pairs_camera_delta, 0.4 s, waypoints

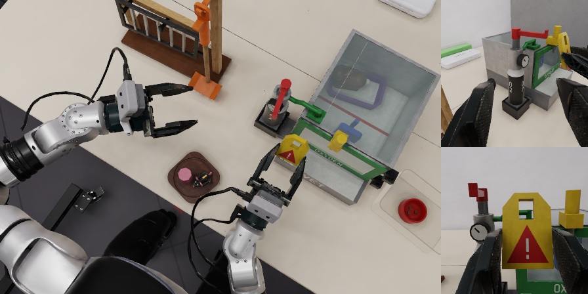R 117 15 695, 46 -88 -13, 88 47 -8, 44. L -54 -69 684, 99 -16 4, 17 96 -23, 55. Camera 849, 0 -24 -97

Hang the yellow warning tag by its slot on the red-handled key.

R: position x=-28 y=-17 z=-8 rotation rx=+5.0 ry=+1.6 rz=-5.3 grip=-44 | L: position x=+0 y=+1 z=+1 rotation rx=+0.2 ry=-0.1 rz=-0.1
